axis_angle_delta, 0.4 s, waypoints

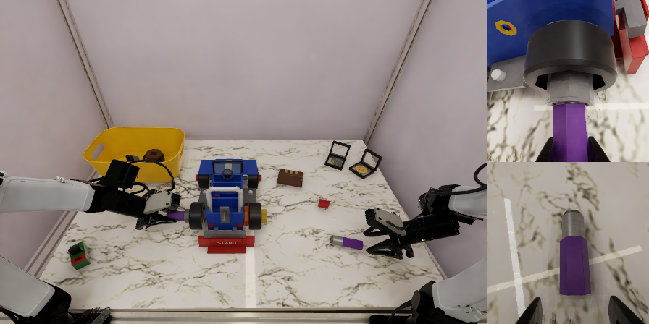R 208 -361 43, 17 69 -71, 97 -25 -1, 52. L 278 206 59, 23 -70 -67, -96 -4 -29, 28. Camera -161 -1 647, 76 0 -65, 0 -100 1

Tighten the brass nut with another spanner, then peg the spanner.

right position: 0.9 2.6 -2.5; rotation: -0.33 -0.94 0.03 0.7; gripper: 5.2
left rotation: -0.91 -0.33 0.25 0.1; gripper: 0.0
